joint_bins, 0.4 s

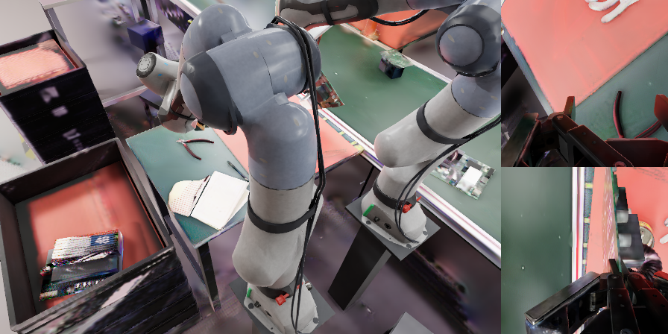R joints -14 -18 21 -128 -14 108 9, 450 -238 345, -2 -34 -94, -4 94 -34, 4. L joints 22 4 -26 -133 -47 140 -15, 547 107 195, 17 -52 -84, -68 55 -48, 81. Camera -248 475 940, 53 -37 -76, -56 -83 0

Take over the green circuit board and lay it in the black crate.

135 140 126 147 154 123 118 0 130 109 129 110 79 117 153 218
